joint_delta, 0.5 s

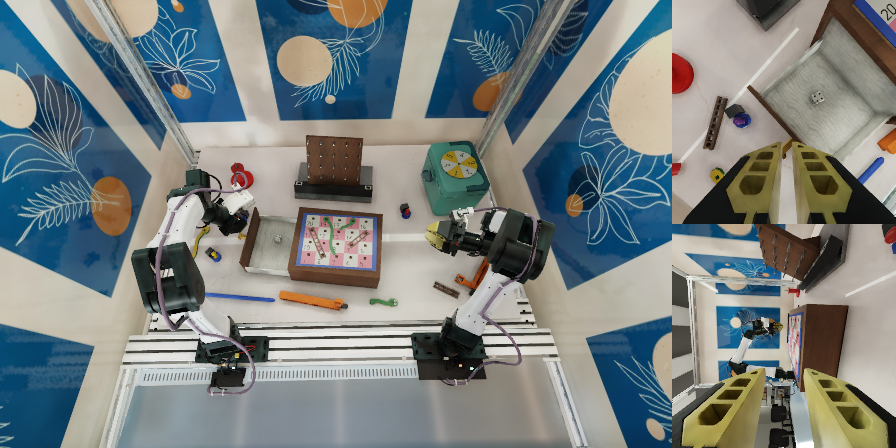R joints -26 114 60 -90 -83 -57, 291 -266 151, 36 93 -8, 1 -9 -100, 36. L joints 10 96 72 -54 24 57, 350 293 126, 26 -37 -89, -75 -65 5, 8. Camera -146 7 973, 50 0 -87, -2 -100 -1

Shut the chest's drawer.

R500495499484501514501 L610661598380642928497
